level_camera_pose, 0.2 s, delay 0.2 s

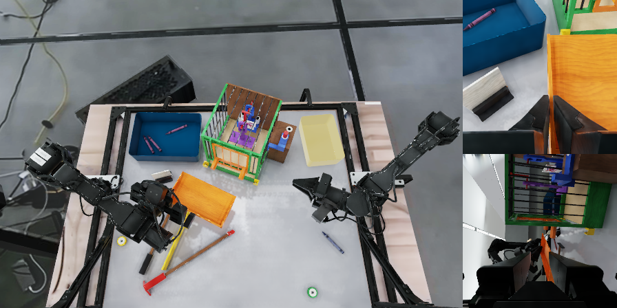R 187 836 268, -90 15 42, 17 98 1, 26. L -208 909 263, 35 63 69, 90 -2 -44, 3. Camera 1026, -1 92 40, 100 1 0
R547709317410515542517598501026 L448727316535563569590498456003

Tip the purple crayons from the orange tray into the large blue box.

R547709317411515542517598501026 L474730305552561560576499435000
